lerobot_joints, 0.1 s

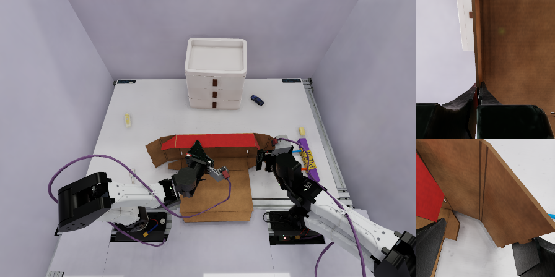R joints 38 37 14 -1 27 12, 243 -208 103, 91 13 -38, 14 -99 1, 82. L joints -68 75 20 50 -45 85, 251 70 186, 92 -39 -6, -7 0 -100, 3. Camera -117 27 853, 51 1 -86, 0 -100 -2
{"right_j1.pos": 37.5, "right_j2.pos": 37.4, "right_j3.pos": 13.7, "right_j4.pos": -1.2, "right_j5.pos": 26.5, "right_j6.pos": 12.0, "right_grip.pos": 100, "left_j1.pos": -68.0, "left_j2.pos": 75.1, "left_j3.pos": 20.4, "left_j4.pos": 50.0, "left_j5.pos": -44.9, "left_j6.pos": 85.2, "left_grip.pos": 3}

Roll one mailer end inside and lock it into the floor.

{"right_j1.pos": 48.5, "right_j2.pos": 41.5, "right_j3.pos": 15.9, "right_j4.pos": -1.5, "right_j5.pos": 39.1, "right_j6.pos": 18.8, "right_grip.pos": 100, "left_j1.pos": -68.4, "left_j2.pos": 76.0, "left_j3.pos": 19.8, "left_j4.pos": 48.8, "left_j5.pos": -43.7, "left_j6.pos": 84.2, "left_grip.pos": 0}
